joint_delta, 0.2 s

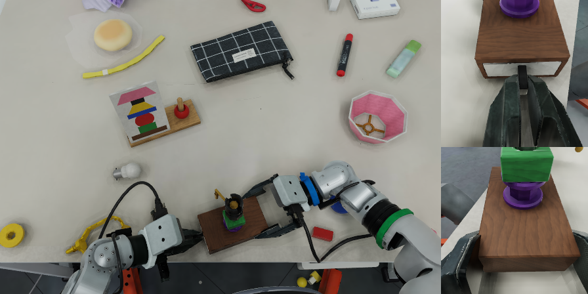R joints -46 -47 54 22 42 -16 73, 235 -53 23, -18 91 -37, 98 19 1, 70. L joints -5 47 -13 -24 -18 19 -52, 214 58 18, 16 -85 -50, -98 -18 -1, 7. Camera 76 32 671, 43 -7 -90, -15 -99 0

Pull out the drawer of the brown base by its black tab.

R504497502500496497498488 L533526537529484443466493
